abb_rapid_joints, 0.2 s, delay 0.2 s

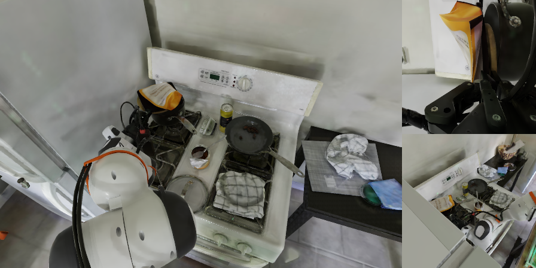R joints 29 31 11 -103 -129 122 51, 706 398 141, 100 -3 -6, -6 1 -100, 11. Camera 152 -8 816, 59 18 -79, 29 -96 0
MoveAbsJ [29.2,31.4,11.3,-103.5,-128.9,122.1,51.1], vmax, fine, tool0;
g_MoveTo 10.7;

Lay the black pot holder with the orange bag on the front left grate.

MoveAbsJ [29.3,31.2,11.4,-103.6,-128.2,122.5,50.2], vmax, fine, tool0;
g_MoveTo 0.0;
